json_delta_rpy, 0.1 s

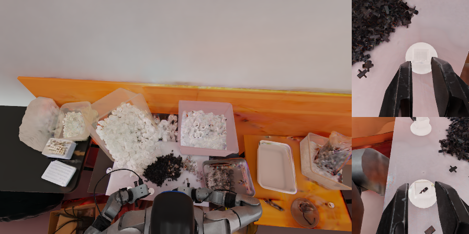R 114 3 33, 1 85 -53, 100 -3 -2, 22. L 120 132 18, 24 -65 -72, -93 -36 1, 15. Camera 50 12 1004, 45 0 -89, 5 -100 2

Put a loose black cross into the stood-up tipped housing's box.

{"left": {"grip": 0.00}}
